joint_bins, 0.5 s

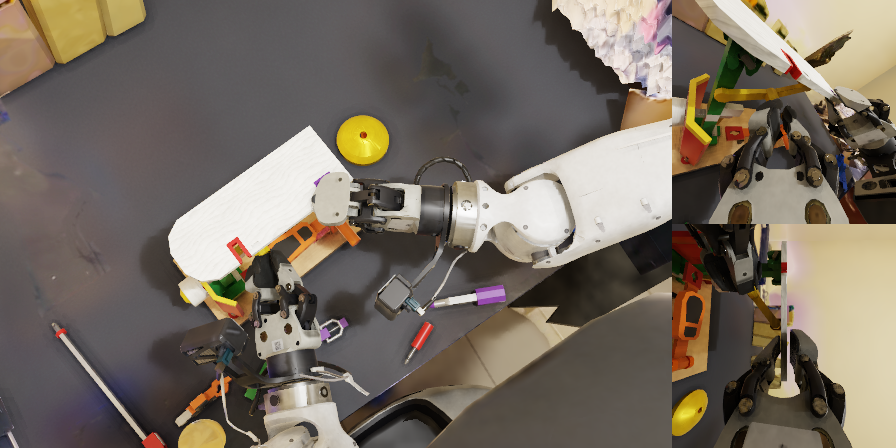R joints 4 -36 -47 -111 -119 43 19, 421 -76 206, 62 78 1, -2 1 100, 12. L joints 40 -59 12 -104 -15 24 64, 406 0 153, 92 -40 0, -30 -70 65, 0. Camera 208 46 1001, 22 -15 -96, -56 -83 0

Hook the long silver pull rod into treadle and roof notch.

121 155 133 118 115 125 115 43 136 137 136 113 135 133 140 0
